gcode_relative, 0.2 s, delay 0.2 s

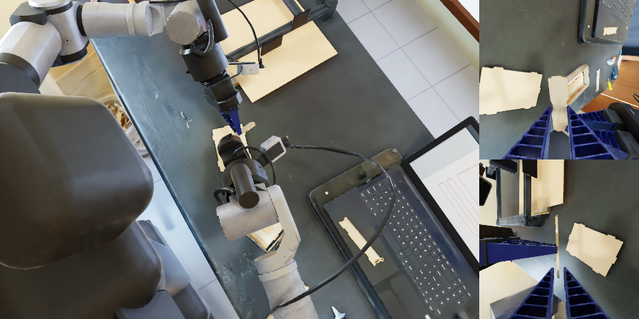R 329 56 135, 34 66 -67, 0 -71 -70, 16. L 362 76 130, 0 -71 -70, 0 -70 71, 23. Camera 159 -212 1043, 17 24 -96, 81 -59 0

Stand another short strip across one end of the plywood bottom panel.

T1 G91 G1 X0.0 Y-0.3 Z0.6 A0.4 B0.2 C0.0 S10.4
T2 G91 G1 X0.0 Y0.0 Z0.0 A0.0 B0.0 C0.0 S17.9
